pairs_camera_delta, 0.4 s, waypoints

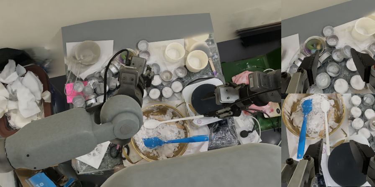R 186 38 919, -56 22 80, -4 -97 24, 44. L -4 -84 964, 12 -44 89, 98 18 -4, 49. Camera 1059, 0 -24 -97

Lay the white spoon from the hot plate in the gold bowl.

done
